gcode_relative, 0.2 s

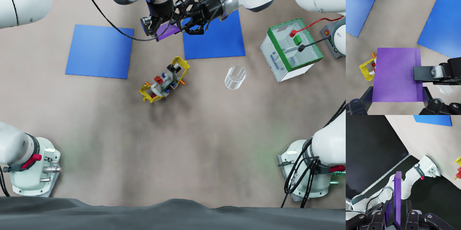R 403 -10 295, -48 87 -7, -53 -35 -77, 29. L 367 16 313, -10 -15 -98, 46 -88 9, 80. Camera -172 1 1146, 29 0 -96, 1 -100 1

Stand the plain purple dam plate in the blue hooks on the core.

T1 G91 G1 X-1.0 Y1.0 Z-0.2 A0.0 B0.0 C0.0 S29.4
T2 G91 G1 X0.0 Y0.0 Z0.0 A0.0 B0.0 C0.0 S40.1
